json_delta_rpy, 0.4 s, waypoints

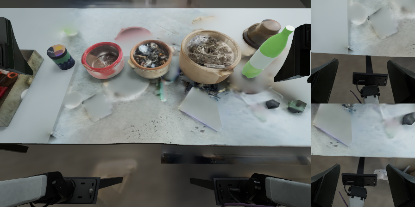R 272 -346 292, 43 5 -90, 0 -100 -5, 82. L 278 361 305, 47 2 -88, 3 -100 -1, 85. Camera 55 0 564, 45 1 -89, 1 -100 0

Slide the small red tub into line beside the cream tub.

{"right": {"position": {"x": -0.1, "y": -2.5, "z": 3.2}, "rotation": {"roll": -1.1, "pitch": -0.7, "yaw": -0.2}, "grip": 0.96}, "left": {"position": {"x": 0.2, "y": -0.2, "z": -0.4}, "rotation": {"roll": 0.1, "pitch": 0.1, "yaw": 0.0}, "grip": 0.99}}
